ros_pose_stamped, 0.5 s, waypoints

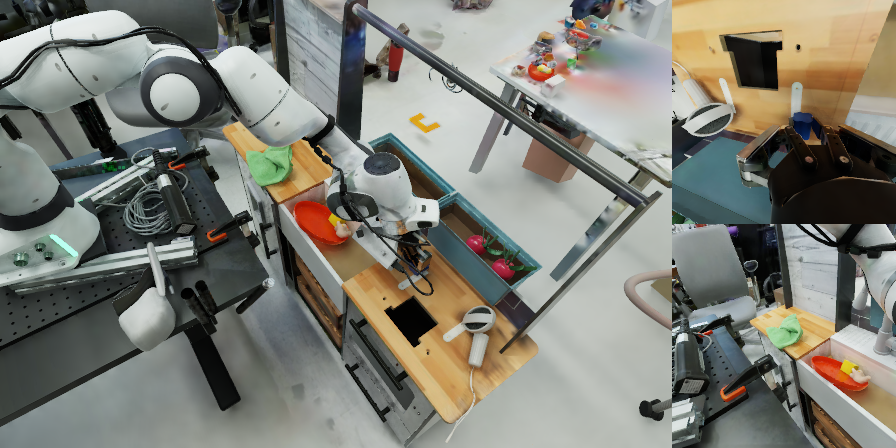R 692 -360 37, 24 -25 -94, -7 96 -27, 35. Camera 245 -728 927, 30 52 -80, 87 -50 1
pose: {position: {x: 0.6924, y: -0.3599, z: 0.0369}, orientation: {x: -0.051, y: 0.983, z: -0.132, w: 0.115}}
gripper: {position: 0.0351}

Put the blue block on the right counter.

pose: {position: {x: 0.6992, y: -0.3552, z: 0.0378}, orientation: {x: -0.045, y: 0.981, z: -0.141, w: 0.121}}
gripper: {position: 0.0550}
